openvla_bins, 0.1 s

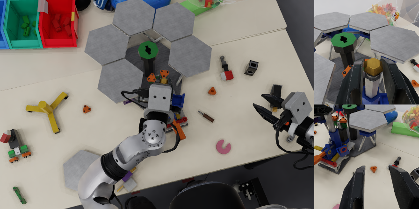R 250 -6 762, -67 -50 55, 70 -68 22, 29. L 17 -59 793, 15 -83 53, 99 14 -5, 20. Camera 929, 0 -31 -95

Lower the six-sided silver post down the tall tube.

128 128 128 128 128 128 88 128 128 130 128 128 128 0
